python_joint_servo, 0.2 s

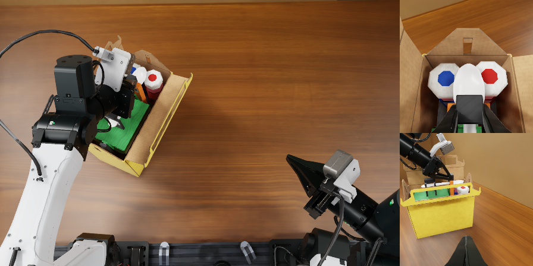R joints -16 22 46 -41 -59 -18, 163 -141 338, 69 70 -17, 71 -70 2, 0. L joints -3 75 62 -30 15 13, 369 176 236, 68 -33 -66, -42 -91 1, 20. Camera 28 21 917, 31 0 -95, -1 -100 0
right.servo_j([-0.280, 0.391, 0.795, -0.713, -1.035, -0.306])
right.gripper.move(0.000)
left.servo_j([-0.060, 1.308, 1.086, -0.531, 0.262, 0.234])
left.gripper.move(0.020)

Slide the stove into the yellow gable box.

left.servo_j([-0.053, 1.274, 0.984, -0.444, 0.270, 0.234])
left.gripper.move(0.000)
